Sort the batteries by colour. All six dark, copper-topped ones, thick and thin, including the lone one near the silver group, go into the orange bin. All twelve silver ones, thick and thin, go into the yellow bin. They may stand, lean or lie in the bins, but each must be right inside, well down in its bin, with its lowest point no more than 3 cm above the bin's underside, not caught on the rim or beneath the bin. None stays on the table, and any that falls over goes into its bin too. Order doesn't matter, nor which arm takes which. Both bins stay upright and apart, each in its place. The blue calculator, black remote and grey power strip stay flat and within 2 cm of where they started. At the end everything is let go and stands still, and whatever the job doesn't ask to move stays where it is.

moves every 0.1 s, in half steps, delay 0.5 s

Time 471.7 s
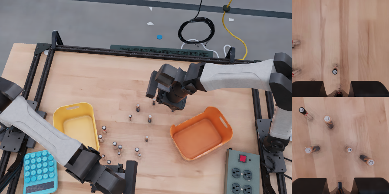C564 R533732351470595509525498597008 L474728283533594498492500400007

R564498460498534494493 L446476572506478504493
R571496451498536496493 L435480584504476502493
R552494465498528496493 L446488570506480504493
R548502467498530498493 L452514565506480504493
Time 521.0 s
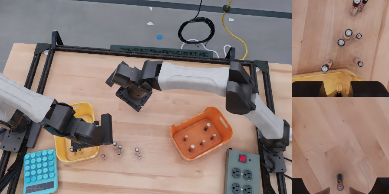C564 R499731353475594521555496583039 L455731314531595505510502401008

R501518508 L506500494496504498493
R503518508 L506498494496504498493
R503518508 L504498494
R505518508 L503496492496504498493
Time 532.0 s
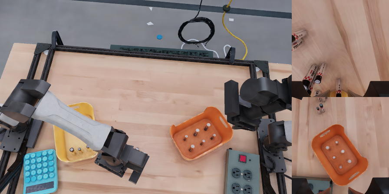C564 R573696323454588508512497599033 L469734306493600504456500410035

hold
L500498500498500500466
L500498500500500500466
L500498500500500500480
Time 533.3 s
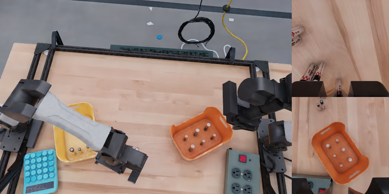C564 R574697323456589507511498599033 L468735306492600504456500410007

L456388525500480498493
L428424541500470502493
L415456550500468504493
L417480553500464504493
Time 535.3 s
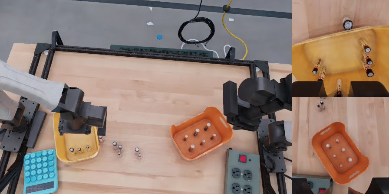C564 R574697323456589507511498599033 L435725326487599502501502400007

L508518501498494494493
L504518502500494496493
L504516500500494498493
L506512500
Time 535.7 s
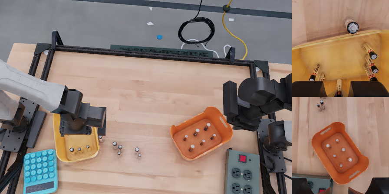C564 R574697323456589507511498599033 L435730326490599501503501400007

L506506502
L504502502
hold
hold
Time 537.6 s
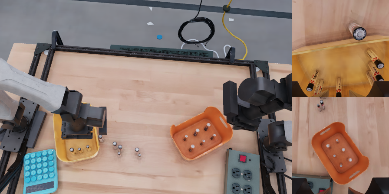C564 R574697323456589507511498599033 L436733326492600500506500400039

L573456475487554485500
L551474481491542491500
L555480478491542487500
L565480476489546485500
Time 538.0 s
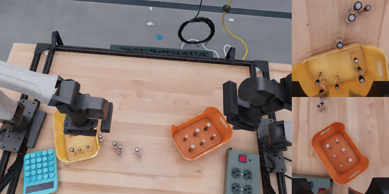C564 R574697323456589507511498599033 L447718324506600494491494401039

L561482478491538485500
L573484475489542481500
L576488473489544479500
L567490478491538483500
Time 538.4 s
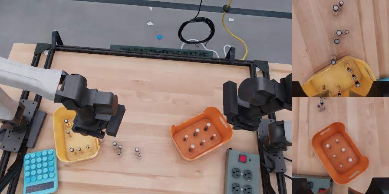C564 R574697323456589507511498599033 L457712322513598486471490405039

L579494475489540479500
L582496473488542477500
L571494475491536479500
L579500477488538477500
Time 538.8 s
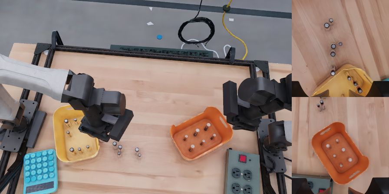C564 R574697323456589507511498599033 L465711320516596479455488412039

L585504477488542475500
L573502481491534479500
L579512481488538477500
L579518477486542475500
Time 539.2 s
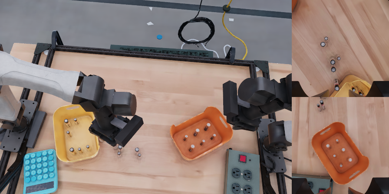C564 R574697323456589507511498599033 L475711317519594471439488421039

L569514482488534477500
L565530482488538475500
L559538480488540475500
L553534483490534477500
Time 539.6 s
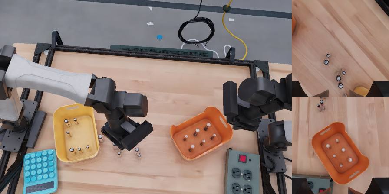C564 R574697323456589507511498599033 L485713315521590463427489432039

L537544488493526482500
L523542490495518486500
L514542493497514490500
L510544495498510494500
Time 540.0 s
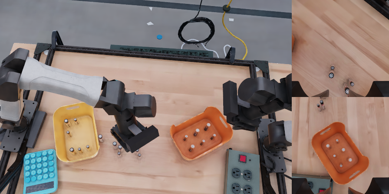C564 R574697323456589507511498599033 L493717313522586454417492445039

L510540497498508494500
L508534497498506496500
L508530497500506496500
L508528497500506496500
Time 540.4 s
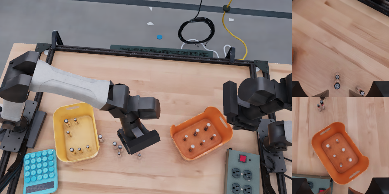C564 R574697323456589507511498599033 L497723312523583448411497455039

L506530498500506496500
L504530498500506498500
L504526498
L504520498
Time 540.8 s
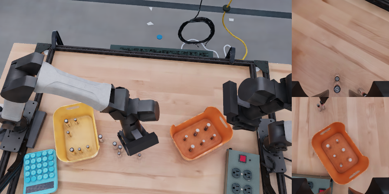C564 R574697323456589507511498599033 L497728312523582447410498456039

L502514498
L502512498
L500512498
L500512498
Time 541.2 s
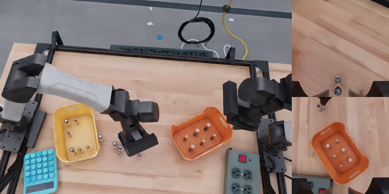C564 R574697323456589507511498599033 L498731311524581447410499457039

L500512498
L500508498
L498504498
hold
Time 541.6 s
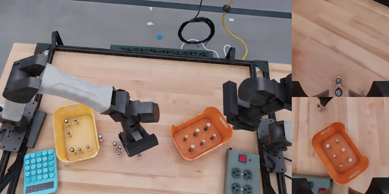C564 R574697323456589507511498599033 L498731311524581447409499457039

hold
hold
hold
L500498498500500500462
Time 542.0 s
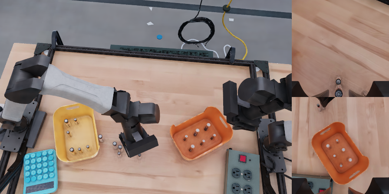C564 R574697323456589507511498599033 L498733311523581447409499459039

L500496500500500500462
L500498500500500500476
L500498500500500500489
L500478500500500500490
L500458500500500500490
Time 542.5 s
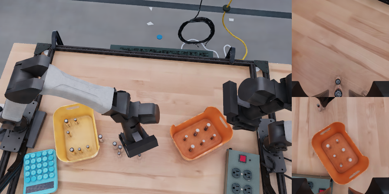C564 R574697323456589507511498599033 L498733311523581447409499459031

L498440500500498500490
L500422500500496498490
L486396503500488496490
L470372506500482494490
L441366512500472494490
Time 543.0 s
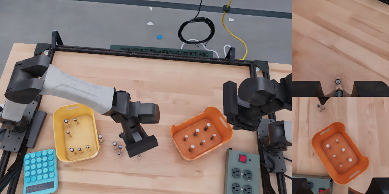C564 R574697323456589507511498599033 L498733311523581447409498459011

L415376517502466496490
L395418523502464502490
L393454525503464508490
L403478524503464508490
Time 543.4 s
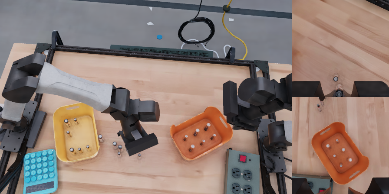C564 R574697323456589507511498599033 L496726311522582447410497458011

L409492522503466508490
L413496522502466504490
L423496521502466498490
L429506521504466496490
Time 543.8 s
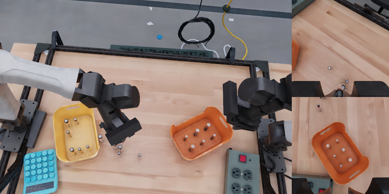C564 R574697323456589507511498599033 L485708313533579449416501446011

L435516520504466494490
L441524518502468496490
L447538515502470496490
L457546515502472494490
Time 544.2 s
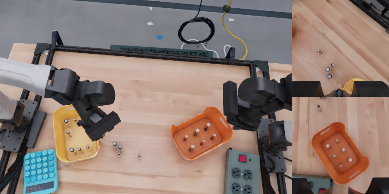C564 R574697323456589507511498599033 L468708316536582455425497434011

L465548512502474494490
L483530511501480492490
L499524508501482490490
L510520505501486488490
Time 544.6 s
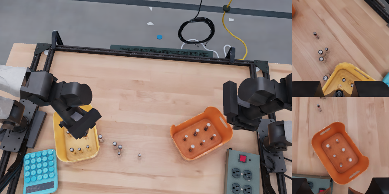C564 R574697323456589507511498599033 L455713318541582461434497425011

L508526503501488490490
L506522504501490492490
L510514503501490492490
L512508503501492490490
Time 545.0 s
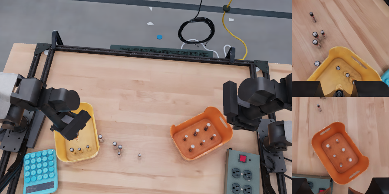C564 R574697323456589507511498599033 L446722320543583466442497419011

L512506503501492490490
L508508503501492492490
L506508504499492492490
L508506501499494492490
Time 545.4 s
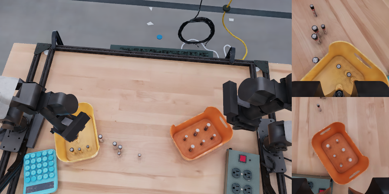C564 R574697323456589507511498599033 L445728320545583468445497416011

L508500501500494494490
L512494501502494494490
L512492501502496494490
L510492501502496494490
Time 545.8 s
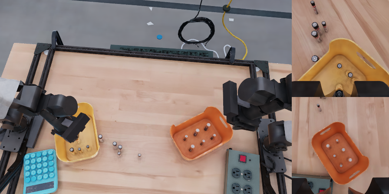C564 R574697323456589507511498599033 L445731320547583469447498415011

L508494503502496494490
L508494503502496496490
L506494502
L504496502
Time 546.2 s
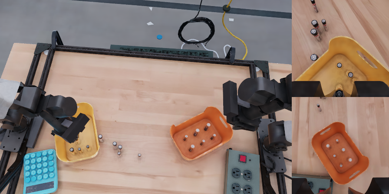C564 R574697323456589507511498599033 L445732320547582469447498415011

L504496500
L502496500
hold
hold
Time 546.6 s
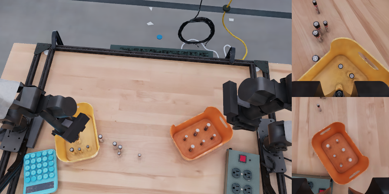C564 R574697323456589507511498599033 L445732321549582470448499414011

hold
hold
L500498500500500500524
L500498500500500500524
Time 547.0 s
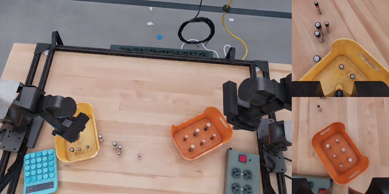C564 R574697323456589507511498599033 L446731321550582471449500414011

L504464498500498502522
L508430497500496502500
L543404489503488508500
L573396483503480512500
L579434481505476520500
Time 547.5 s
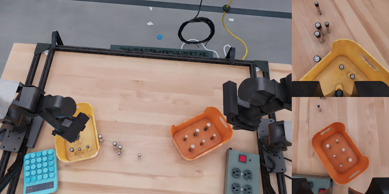C564 R574697323456589507511498599033 L446731321550582471449500414023

L567472486506474524500
L555494490508474526500
L534502498506480524500
L546502495505480518500
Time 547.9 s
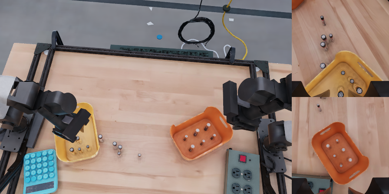C564 R574697323456589507511498599033 L452719319552581471451501413035

L554504493505480516500
L571508485505480518500
L557510488505484516500
L555518488505484514500
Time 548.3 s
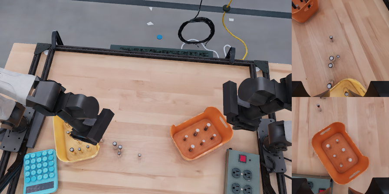C564 R574697323456589507511498599033 L466712315549585478460499408035

L554524491505482516500
L567532486505480518500
L553530489505484516500
L546542491505484516500
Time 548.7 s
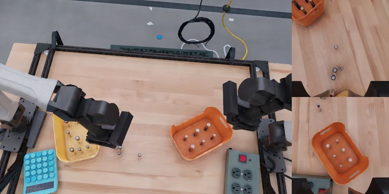C564 R574697323456589507511498599033 L477711312545588483468498405035

L540552491505484516500
L548562491505482516500
L538558494505486514500
L520558499505488514500
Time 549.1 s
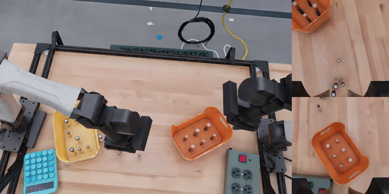C564 R574697323456589507511498599033 L489714309542590488476498403035

L506552502505492510500
L504550502503492508500
L504548500502494506500
L506548500502496506500
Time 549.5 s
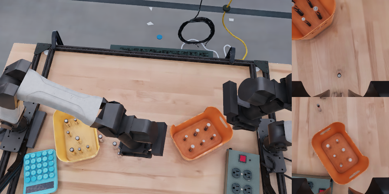C564 R574697323456589507511498599033 L498720307539592492483499401035

L504546502502496506500
L500544502502498506500
L500542502
L500540502
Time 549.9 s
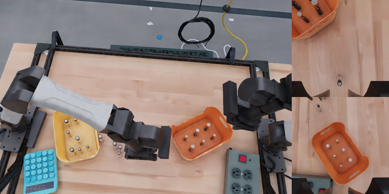C564 R574697323456589507511498599033 L500726307535593495487499401035

L498546502502496506500
L494544502503496508500
L490540505503498508500
L490534505503498508500
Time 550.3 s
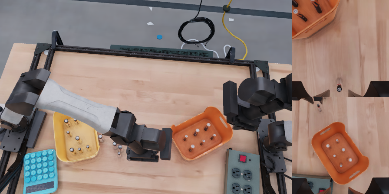C564 R574697323456589507511498599033 L501730306535594495488499401035

L490530505502500506500
L492528505502500506500
L490528505502500506500
L490524505502500506500
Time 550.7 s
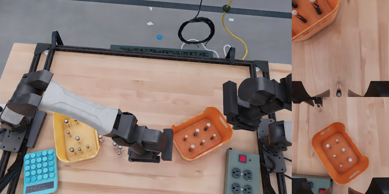C564 R574697323456589507511498599033 L502732306536593496489499401035

L492518505
L498508502
hold
hold
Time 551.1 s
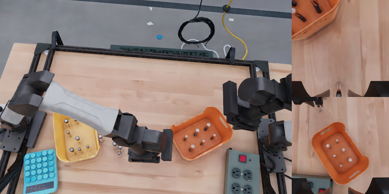C564 R574697323456589507511498599033 L502733306535593496490499401035

hold
hold
L502496500500500500465
L502496500500500500465
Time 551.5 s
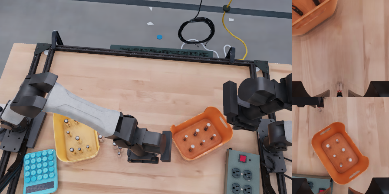C564 R574697323456589507511498599033 L500736307533594497490500401035

L502496500500500500480
L502498500500500500493
L494468504500498500493
L487438509500494500493
L460410527500488500493
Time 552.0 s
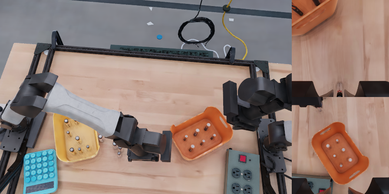C564 R574697323456589507511498599033 L500736307533594497490500401014

L439384542500484496493
L425384551498482494493
L418406559500482496493
L418442559500482500493
L412470558500484504493
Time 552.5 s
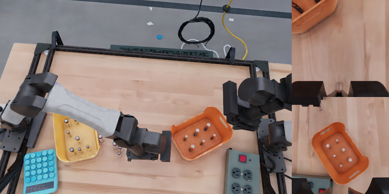C564 R574697323456589507511498599033 L499735307531595498490501400008

L409480556500484506493
L411476556500484502493
L417474555500484498493
L417478555500484496493
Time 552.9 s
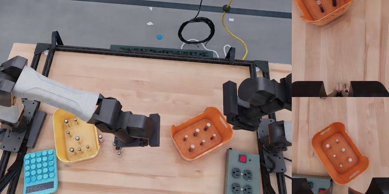C564 R574697323456589507511498599033 L490719313535594499497500400008

L419484555500484498493
L419494553500484498493
L421500553500484498493
L421506551500486498493
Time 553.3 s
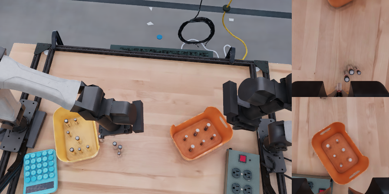C564 R574697323456589507511498599033 L478718321532595502503501400008

L429520549500486498493
L437532542500488496493
L444540538498490496493
L467526524498494494493
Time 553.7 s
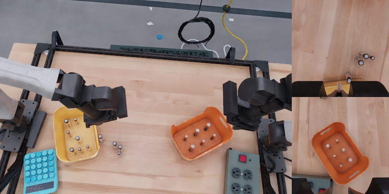C564 R574697323456589507511498599033 L465716330532595505513501401008

L491526511497498492493
L508526499499502488493
L508532497497502490493
L504532498497502492493
